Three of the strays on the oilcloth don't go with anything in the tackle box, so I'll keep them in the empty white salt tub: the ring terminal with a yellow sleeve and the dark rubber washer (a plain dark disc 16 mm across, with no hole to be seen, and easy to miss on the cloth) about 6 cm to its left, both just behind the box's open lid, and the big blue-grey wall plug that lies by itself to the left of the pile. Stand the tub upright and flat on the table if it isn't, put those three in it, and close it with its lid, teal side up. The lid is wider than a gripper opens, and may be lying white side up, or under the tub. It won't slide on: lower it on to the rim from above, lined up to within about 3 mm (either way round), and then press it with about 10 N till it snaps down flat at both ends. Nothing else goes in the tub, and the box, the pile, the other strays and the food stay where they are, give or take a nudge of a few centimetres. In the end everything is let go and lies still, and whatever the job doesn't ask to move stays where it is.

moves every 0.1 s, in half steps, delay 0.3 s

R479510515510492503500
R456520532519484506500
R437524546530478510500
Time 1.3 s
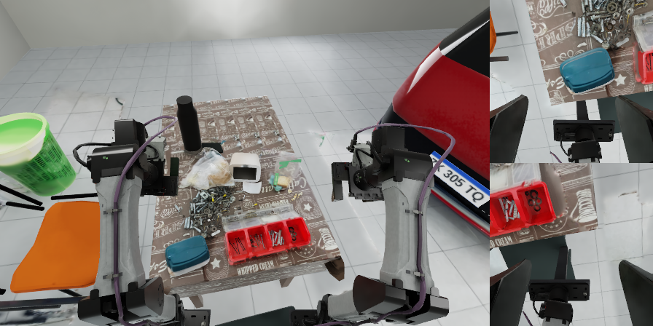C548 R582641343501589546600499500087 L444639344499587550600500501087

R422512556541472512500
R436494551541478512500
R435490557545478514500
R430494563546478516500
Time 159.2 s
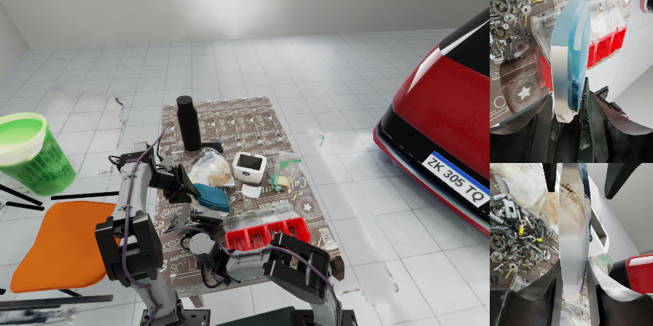C548 R477676354480504598557419515022 L464666358564571529569430518038

R555484566497520465490 L508472566496502498488
R542474554498516470490 L516486563495500496492
R540474555497514465490 L529488563494500495493
R545478561496516461490 L536486563494498495494
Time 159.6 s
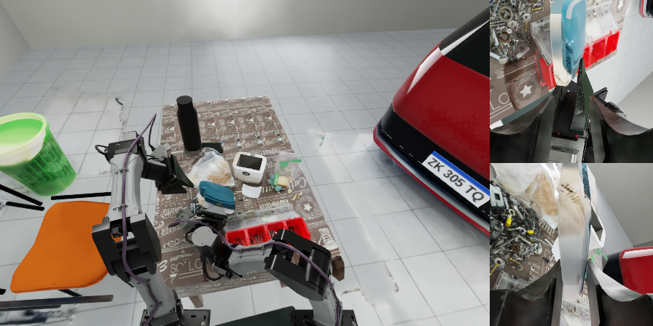C548 R484678362489509599550414513022 L459657365563570534570430514026

R536478553497514465490 L529488553495496496500
R538486559496514464490 L534496550502498506500
R537498562496514461490 L536500546508502514500
R531504556496512464490 L531500546511502519500
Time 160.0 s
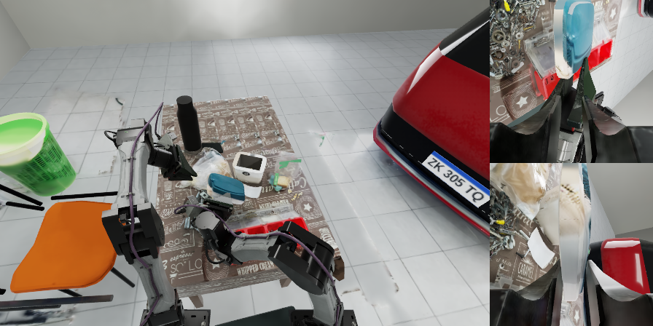C548 R491676371498511599539409511022 L464654375564569533570430512021

R535510566495514462490 L533504555519502523494
R535508571494512465490 L533508563523502528494
R526502563496510471490 L526508563524500527500
R526506563496510471490 L536504573533502528500
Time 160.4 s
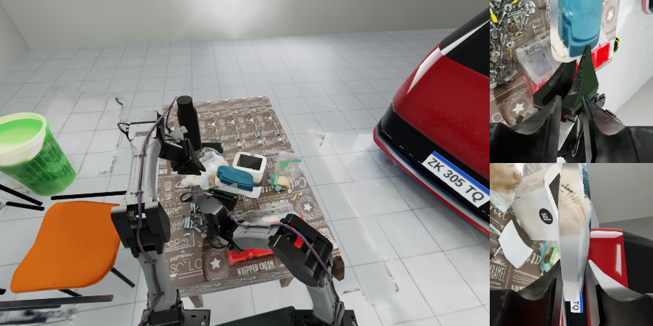C548 R498677380507513599527404511022 L471652377562572532574433507019

R524508564495508469490 L542506581538502532500
R522510568495508469490 L551502587543502535494
R525510566494508472490 L559498591547504538494
R520506555496508474490 L555496593550502538495
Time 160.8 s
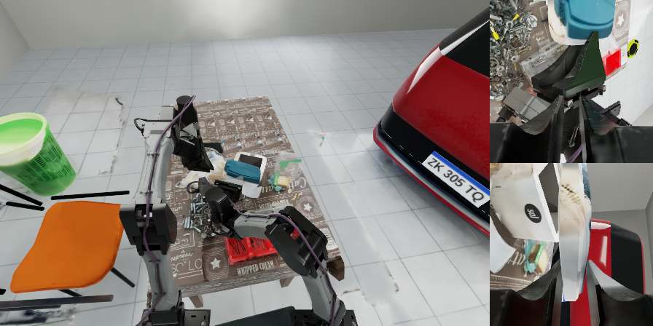C548 R502678390514513598517402511022 L478654382555576536582443496015

R516504545496506478490 L552492598553502538500
R507502534496504481490 L551492604554502537500
R506502525497504485490 L549490605554502537500
R503500518498502487490 L533490593546500529500
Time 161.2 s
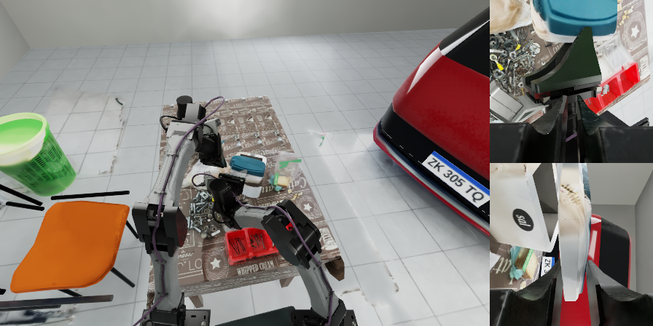C548 R507680399520513597508401512022 L491655387545577545589459481007

R499500513497502490490 L526486587543500525500
R500500510499500491490 L523482582541498522500
R499500508499502491490 L524480581541498522500
R499500508500502493490 L525482571536498516500
